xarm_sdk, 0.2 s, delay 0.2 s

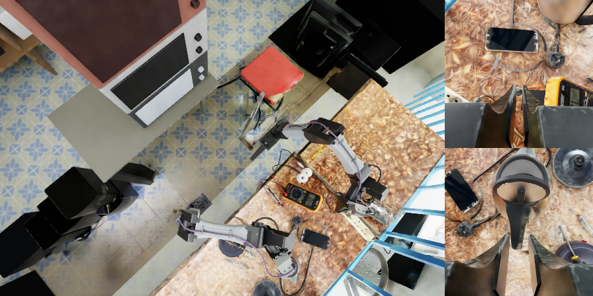R 375 -127 246, 80 -8 -59, -15 -99 -6, 23. L 466 207 177, 39 -82 -43, -88 -47 10, 7. Camera 22 -125 1271, -13 13 -98, 68 73 0
right.set_servo_cartesian([375.0, -126.6, 245.9, -174.3, -53.6, -13.0])
right.set_gripper_position(228)
left.set_servo_cartesian([465.8, 206.8, 177.0, 166.3, -64.0, -49.7])
left.set_gripper_position(72)

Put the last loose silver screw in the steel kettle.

right.set_servo_cartesian([374.9, -126.4, 245.9, -174.2, -53.6, -13.1])
right.set_gripper_position(231)
left.set_servo_cartesian([475.1, 61.1, 244.7, 173.7, -77.0, -73.5])
left.set_gripper_position(0)
